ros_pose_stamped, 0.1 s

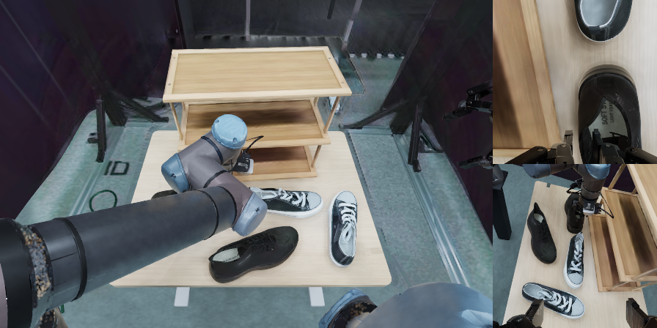R 382 -366 428, 24 49 -84, 96 0 28, 88. L 515 106 90, 19 24 -95, -98 8 -18, 24. Camera 73 2 761, 61 0 -79, 0 -100 0
right_pose: {position: {x: 0.3818, y: -0.3657, z: 0.4284}, orientation: {x: -0.653, y: -0.701, z: -0.274, w: 0.081}}
right_gripper: {position: 0.0876}
left_pose: {position: {x: 0.5147, y: 0.1065, z: 0.0900}, orientation: {x: -0.679, y: 0.717, z: 0.020, w: 0.154}}
left_gripper: {position: 0.0239}

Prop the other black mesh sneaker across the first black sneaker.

right_pose: {position: {x: 0.3817, y: -0.3655, z: 0.4284}, orientation: {x: -0.654, y: -0.701, z: -0.274, w: 0.081}}
left_pose: {position: {x: 0.4806, y: 0.0930, z: 0.1304}, orientation: {x: -0.706, y: 0.693, z: 0.011, w: 0.144}}
left_gripper: {position: 0.0305}
